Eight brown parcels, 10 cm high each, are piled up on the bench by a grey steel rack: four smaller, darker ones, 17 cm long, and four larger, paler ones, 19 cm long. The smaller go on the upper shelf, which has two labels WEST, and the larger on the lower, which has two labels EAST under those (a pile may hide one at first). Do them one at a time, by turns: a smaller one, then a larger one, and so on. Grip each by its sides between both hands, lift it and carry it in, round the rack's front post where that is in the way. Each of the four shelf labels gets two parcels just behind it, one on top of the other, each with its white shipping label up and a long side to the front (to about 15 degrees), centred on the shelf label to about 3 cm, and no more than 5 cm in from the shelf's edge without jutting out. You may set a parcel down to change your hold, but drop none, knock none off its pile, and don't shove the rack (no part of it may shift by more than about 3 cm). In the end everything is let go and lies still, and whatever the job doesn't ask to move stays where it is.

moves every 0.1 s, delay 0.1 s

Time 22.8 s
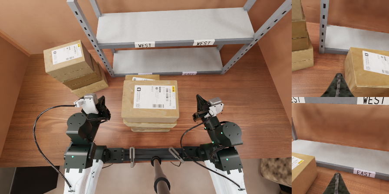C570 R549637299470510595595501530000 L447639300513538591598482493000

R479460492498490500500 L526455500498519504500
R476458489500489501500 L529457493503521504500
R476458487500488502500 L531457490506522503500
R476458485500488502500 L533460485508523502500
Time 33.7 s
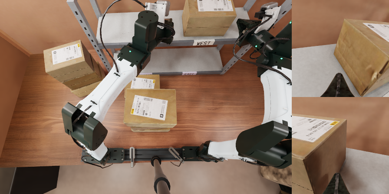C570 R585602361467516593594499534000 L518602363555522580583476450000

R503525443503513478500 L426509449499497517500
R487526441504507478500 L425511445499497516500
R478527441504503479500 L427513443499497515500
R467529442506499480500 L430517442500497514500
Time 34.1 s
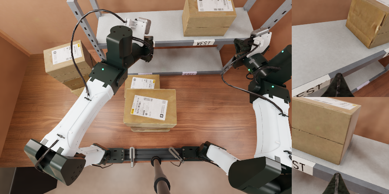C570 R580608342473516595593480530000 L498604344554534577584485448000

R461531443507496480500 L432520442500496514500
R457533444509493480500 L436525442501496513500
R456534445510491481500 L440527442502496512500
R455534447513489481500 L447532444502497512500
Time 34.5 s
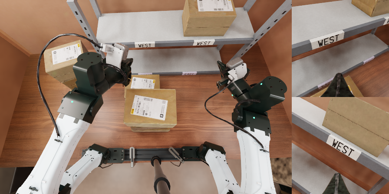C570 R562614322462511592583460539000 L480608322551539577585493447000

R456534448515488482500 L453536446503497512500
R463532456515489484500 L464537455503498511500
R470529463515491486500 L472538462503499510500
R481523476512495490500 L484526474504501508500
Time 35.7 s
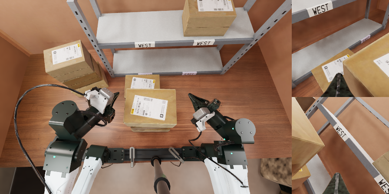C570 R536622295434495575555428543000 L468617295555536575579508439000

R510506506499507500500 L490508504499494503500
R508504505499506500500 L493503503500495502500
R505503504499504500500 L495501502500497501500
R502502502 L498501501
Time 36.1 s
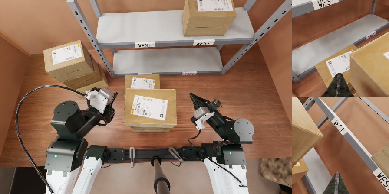C570 R538623297439496579557428540000 L466620296550538578581509443000

hold
hold
hold
hold
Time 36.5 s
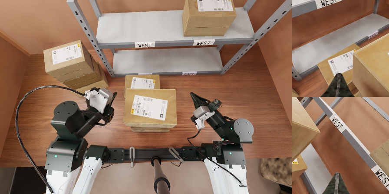C570 R539624297440496580557428539000 L465620296549539578582510444000

hold
R492506494501496499500 L502504495501503500500
R485511488502492498500 L504508490502505501500
R476512480505488496500 L507514483502508502500
R472509475508485495500 L511517478502512502500
R474506475510486496500 L512517477503513502500
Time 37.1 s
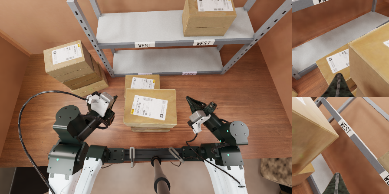C570 R534627293434496575552426542000 L466624293550539577581512442000

R479506477510487496500 L513514479503513501500
R484505481510490498500 L513509481504512501500
R487503484511492499500 L513506483504512501500
R488502489507494499500 L512503488503509500500
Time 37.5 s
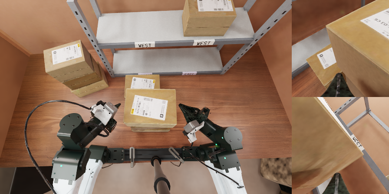C570 R528630287425491566545420540000 L468629288556537574575515435000

R490501494504497499500 L513501492502507500500
R492498498 L513499495501506500500
R494498501 L510497498502503500500
R494499502 L508497500
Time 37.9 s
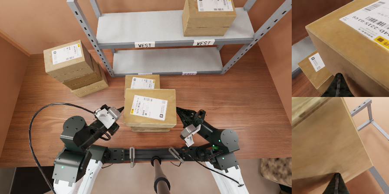C570 R524631284422489561542418539000 L471630285562537570569517430000

R492499501 L507498501500499499500
R486503492499493499500 L517494491500508495500
R480507481498484498500 L528490481499518492500
R483493483499485498500 L529479482500519492500
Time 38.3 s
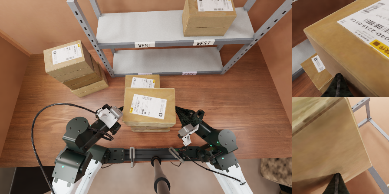C570 R524631285424488564544418537000 L472630286559536572571519432000

R486480485501487498500 L529467485501518492500
R489474489501488498500 L531463490501518493500
R492469492503490499500 L533460494501519492500
R493471491505490500500 L527475494500516494500
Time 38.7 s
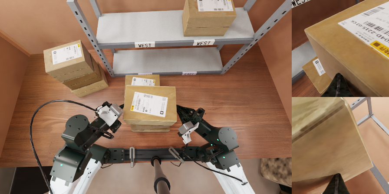C570 R524630287425492566543419540000 L473626288559536572571518432000

R493475488506491501500 L519489492498512495500
R491477486506490501500 L517492488498512495500
R490476485506490501500 L517491488499512495500
R490476485506490501500 L518490488499512495500
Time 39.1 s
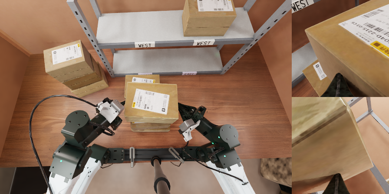C570 R525629288426494567543419540000 L474624289560536572571518432000

R491476485506490501500 L518491488499512495500
R491476485506490502500 L518490488499512495500
R490476485506490502500 L517491488499512495500
R490480486506490501500 L517491488499512495500
R490482486505490501500 L517491488499512496500
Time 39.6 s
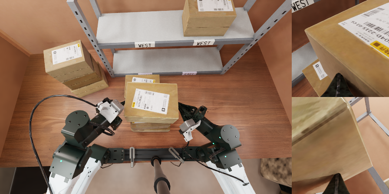C570 R525628288426492567543419539000 L474624289560536572571517432000

R492484488505492501500 L514492490499510496500
R495487491504494501500 L512494491499508497500
R494488491504494501500 L512493491499509497500
R494489491504494501500 L512493491499509497500
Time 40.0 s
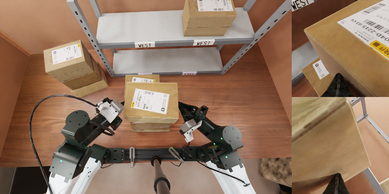C570 R525625288426490567544418537000 L474624289559537572571517432000

R494490492503494501500 L513492492500509497500
R494492492502494500500 L513491492500509496500
R494493492502494500500 L513491492500509496500
R494493492502494500500 L513491492500509496500
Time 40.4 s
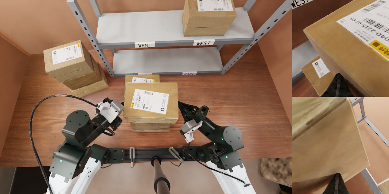C570 R525624288426489566544418536000 L474625289559538571571516432000

R495497493501495500500 L512490492500509496500
R495498494501495500500 L512490492501509496500
R495498494501495500500 L513490492501509496500
R495498494501495500500 L513490491501509496500
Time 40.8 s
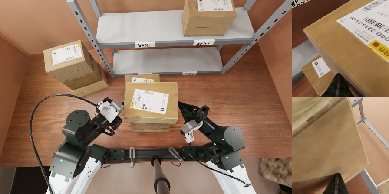C570 R525623287426488566544418535000 L474625289559538571571516432000

R495499494500495500500 L512490491501509496500
R495500495500496499500 L512490491501509497500
R495499495500496499500 L512490491501509497500
R495499495500496500500 L512490492501509496500
R495501495500496500500 L512490492501509496500
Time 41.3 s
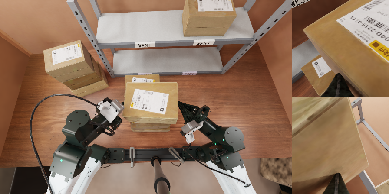C570 R525622287426487565544417534000 L474625289559538571571516432000

R495502495499496499500 L512490491501508496500
R495502495499496499500 L512489491501508496500
R495502495499496499500 L512489491501508496500
R495502495500496500500 L512489491501508497500
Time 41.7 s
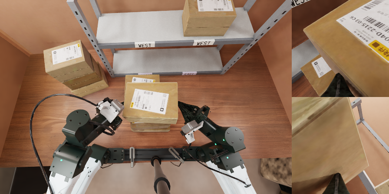C570 R525622287426487565544417534000 L474625289559538571571516432000

R495502495500496500500 L512489491501508497500
R499497499500498499500 L513483495501508497500
R502493503501500499500 L514478498500508497500
R508488513502502499500 L519475509501508497500
R512488521501504498500 L522475517501508497500
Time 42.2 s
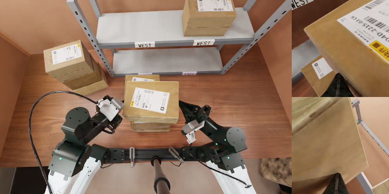C570 R526619288426486566545417532000 L475623291560539570571515431000

R518492533500506497500 L528479530502507498500
R523494540500507497500 L532482538502506498500
R528502545499506496500 L538489542502504498500
R531509545498505495500 L540494544502502499500
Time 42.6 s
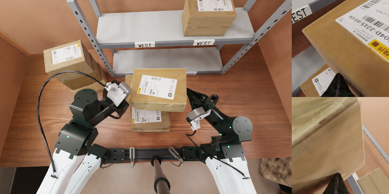C570 R534615300433485573546415525000 L482620303562539568568515428000

R533519542498502494500 L543503541502500499500
R534525539498501494500 L545509539502498499500
R534535535498499494500 L545518532502496499500
R534542531498498493500 L545526529502495499500
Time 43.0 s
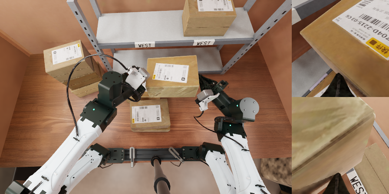C570 R548621316439490579544413523000 L496627318562541567568515428000

R533550528497498493500 L545527528502494498500
R531550525499497492500 L544529527502494497500
R528548527499497492500 L542528531502494497500
R527547531499498492500 L542526534503494497500
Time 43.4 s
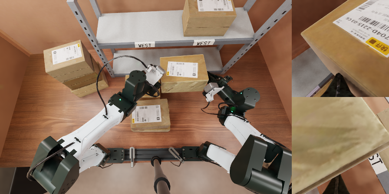C570 R562637329442497581540412525000 L510641328559541570571516431000

R524541535500499492500 L539519540503495496500
R522537537501499491500 L537514543504496496500
R518531539501500491500 L533508546504497495500
R517528539501501491500 L530505547504497495500
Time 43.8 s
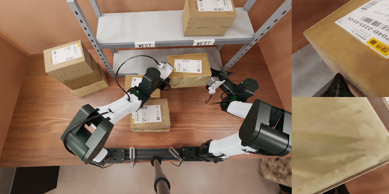C570 R573651343443502582533409526000 L521654341555542573574516435000

R513526539501502491500 L526502547504497495500
R511526540500502491500 L522500547505497495500
R508525540500503491500 L519499546505498495500
R505523540500503491500 L517500545504498496500
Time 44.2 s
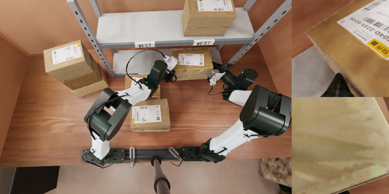C570 R580658357445506583525406524000 L528662356553541574576515437000

R505523537500504492500 L515500542503498496500
R506522536499504492500 L515501538502499496500
R505523531498504492500 L514502532502500496500
R504522528499504492500 L513503528502501496500
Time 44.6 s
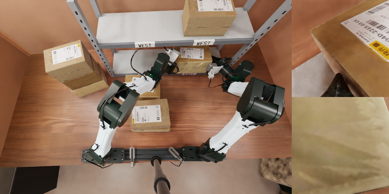C570 R583663369447510584518404523000 L531666369551539577579515440000

R502522521500504492500 L511503521502501496500
R500524516499504494500 L509503517502500496500
R499525510498503495500 L508504511502500496500
R497524507498502495500 L506505509502500496500
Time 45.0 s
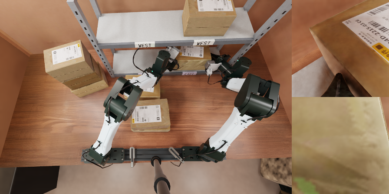C570 R585668375451512586512403521000 L533670376552537577579513440000

R510517506498507496500 L492504513502495499500
R522513506498512496500 L477507518501490501500
R530505501498514496500 L469497514501490502500
R538496497499515496500 L466488508502490502500
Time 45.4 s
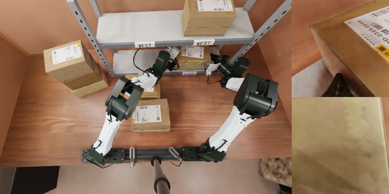C570 R586670377452513587508402519000 L533671377552535577579513440000

R537497492499518494500 L466488502502491505500
R534496488499521492500 L470484498503493507500
R529497483498524489500 L477476494505494509500
R526498480498525487500 L479476489505495512500
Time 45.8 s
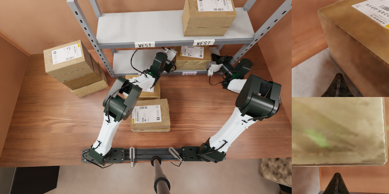C570 R592669375461515591505402518000 L529673375550539577579514441000

R527500472496529487500 L477478480506497516500
R527501465494531487500 L475478473507498520500
R523501455491532491500 L472474463506500523500
R520499448489532496500 L470468457506501525500
